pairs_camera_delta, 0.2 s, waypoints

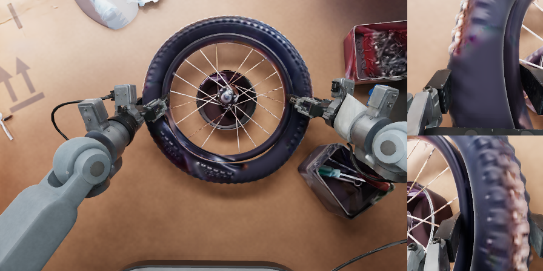R 242 -100 774, -39 -41 82, 90 2 44, 61. L -118 -101 766, 33 -52 79, 92 -3 -40, 60. Camera 847, 0 -9 -100

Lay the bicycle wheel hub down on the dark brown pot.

R: position x=-6 y=-7 z=+0 rotation rx=+1.0 ry=-1.2 rz=+0.0 grip=-40 | L: position x=+8 y=-4 z=+0 rotation rx=+1.2 ry=+1.0 rz=-0.1 grip=-40
